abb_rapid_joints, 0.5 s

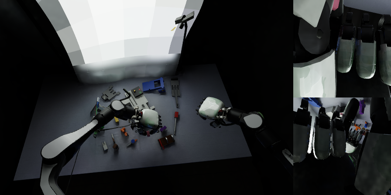R joints -15 -21 52 -121 32 42, 354 -314 195, -40 39 -83, -81 -57 13, 24, tips 51 99 65, 57 53 70, 21 75 0, 32 74 -16, 44 72 -32. L joints 19 -86 88 107 -57 -36, 346 -22 109, -74 -1 -67, 4 -100 -2, 13, tips 37 -90 65, 39 -56 72, 16 -76 5, 30 -74 -7, 46 -73 -20. Camera 135 9 953, 45 -5 -89, -11 -99 0
T_ROB_R: MoveAbsJ [-14.7,-20.7,52.1,-121.5,32.2,41.5], vmax, fine, tool0;
T_ROB_R: g_MoveTo 24.2;
T_ROB_R: Set_thumb [51.5,99.0,64.6];
T_ROB_R: Set_index [56.7,53.1,70.1];
T_ROB_R: Set_middle [20.9,75.2,0.1];
T_ROB_R: Set_ring [32.0,74.0,-15.8];
T_ROB_R: Set_little [43.9,72.3,-32.3];
T_ROB_L: MoveAbsJ [19.3,-85.8,87.9,107.2,-57.0,-35.8], vmax, fine, tool0;
T_ROB_L: g_MoveTo 12.8;
T_ROB_L: Set_thumb [37.4,-90.3,65.1];
T_ROB_L: Set_index [38.7,-55.8,71.9];
T_ROB_L: Set_middle [15.5,-75.6,4.8];
T_ROB_L: Set_ring [30.5,-74.4,-7.1];
T_ROB_L: Set_little [45.8,-72.9,-19.7];

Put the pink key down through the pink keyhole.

T_ROB_R: g_MoveTo 29.4;
T_ROB_R: Set_thumb [51.5,98.9,64.6];
T_ROB_R: Set_index [56.6,53.8,69.8];
T_ROB_L: MoveAbsJ [11.9,-90.4,98.9,111.5,-53.6,-44.2], vmax, fine, tool0;
T_ROB_L: g_MoveTo 0.0;
T_ROB_L: Set_thumb [37.4,-90.5,65.1];
T_ROB_L: Set_index [38.7,-55.7,71.9];
